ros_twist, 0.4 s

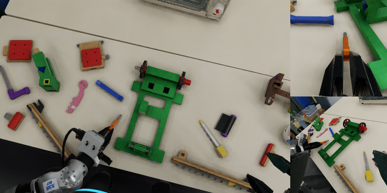R 204 -273 219, 52 82 -25, 67 -57 -46, 81. L 227 83 27, 85 -31 -43, -34 -94 0, 7. Camera 143 -40 808, 25 6 -97, 23 -97 0

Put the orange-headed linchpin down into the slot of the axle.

right_twist: {linear: {x: 0.000, y: 0.000, z: 0.000}, angular: {x: 0.00, y: 0.00, z: 0.00}}
right_gripper: {position: 0.082}
left_twist: {linear: {x: 0.001, y: 0.000, z: 0.032}, angular: {x: 0.00, y: 0.00, z: 0.00}}
left_gripper: {position: 0.000}
